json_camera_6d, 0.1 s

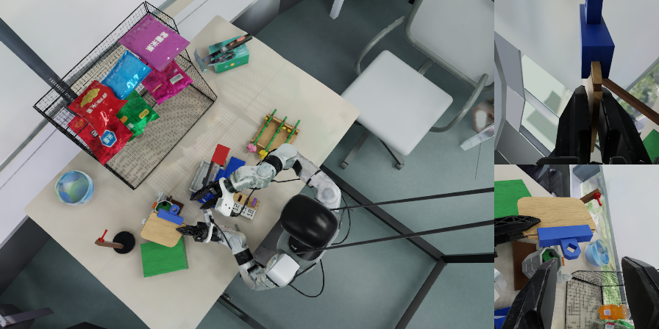R -150 117 1053, -86 46 22, -48 -58 -66, 48. L -228 214 1141, -88 -21 -43, -37 -27 89, 5. Camera 1331, 0 -28 -96
{"right": {"position": [-0.150, 0.117, 1.053], "rotation": [0.176, 0.671, -0.720, -0.475, -0.582, -0.659], "gripper": 0.048}, "left": {"position": [-0.228, 0.214, 1.141], "rotation": [0.303, -0.940, -0.160, -0.373, -0.271, 0.887], "gripper": 0.005}}

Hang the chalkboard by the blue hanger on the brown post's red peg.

{"right": {"position": [-0.150, 0.115, 1.055], "rotation": [0.170, 0.668, -0.725, -0.476, -0.589, -0.654], "gripper": 0.048}, "left": {"position": [-0.247, 0.226, 1.141], "rotation": [0.268, -0.905, -0.331, -0.242, -0.396, 0.886], "gripper": 0.000}}
